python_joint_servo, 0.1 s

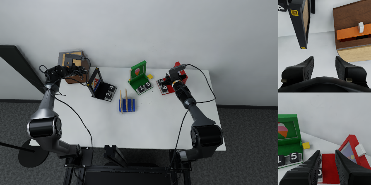R joints 9 90 -55 -31 0 15, 455 -227 210, 85 15 -51, 29 -93 21, 28. L joints 9 90 -77 -23 41 29, 446 309 248, 67 -11 -74, 16 99 0, 43. Camera -98 -50 1001, 47 1 -88, 3 -100 1
right.servo_j([0.150, 1.564, -0.965, -0.538, -0.001, 0.266])
right.gripper.move(0.028)
left.servo_j([0.160, 1.565, -1.350, -0.398, 0.719, 0.510])
left.gripper.move(0.043)

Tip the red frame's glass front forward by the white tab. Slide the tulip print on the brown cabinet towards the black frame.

right.servo_j([-0.078, 1.567, -0.870, -0.909, -0.346, 0.625])
left.servo_j([0.240, 1.677, -1.541, -0.354, 0.798, 0.422])
left.gripper.move(0.044)
